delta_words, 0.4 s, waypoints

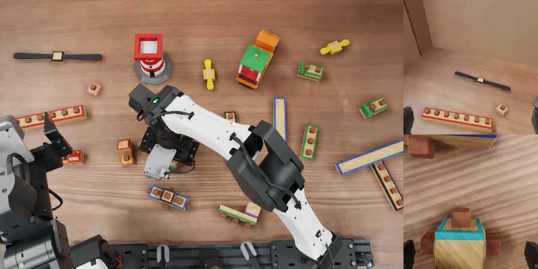R -77 858 221, -9 97 -23, -95 -2 30, 88. L -319 579 202, -37 25 89, 92 0 38, 94. Camera 885, 1 95 31, 100 -1 0

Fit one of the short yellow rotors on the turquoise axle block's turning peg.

R right 6 down 9 near 7 tipnear 1 cw 1 tipright 1 close 1 L right 0
